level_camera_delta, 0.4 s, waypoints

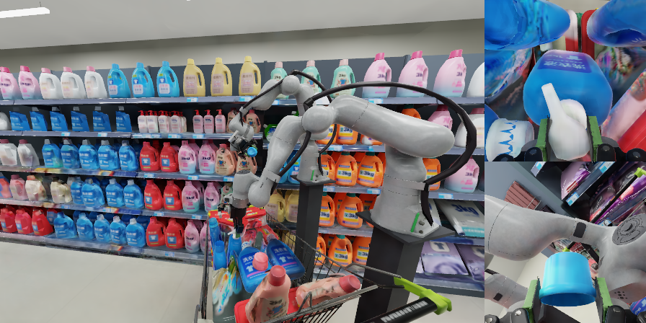R 51 158 925, 24 7 -97, -68 73 -12, 53. L -28 573 785, -11 99 2, -26 -5 96, 36. Camera 1394, 0 23 97, 100 0 0

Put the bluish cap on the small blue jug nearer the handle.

R493505501498502500460 L501500500500500500499
